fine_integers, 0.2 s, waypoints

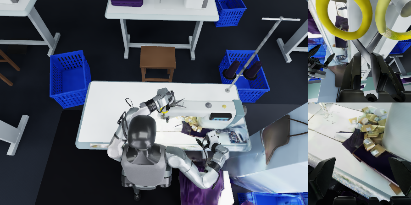R 168 -338 112, 68 44 -59, 49 -87 -7, 82. L 293 -135 275, 18 -39 -90, 98 11 14, 14. Camera -170 -38 1148, 47 1 -88, 7 -100 2
16836,-33751,11179,-24877,-6110,-12374,8180,29307,-13530,27475,18500,19996,-2400,1378

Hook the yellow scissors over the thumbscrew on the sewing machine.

16841,-33753,11187,-24877,-6109,-12378,8180,29607,-13521,26872,18683,20226,-2475,0
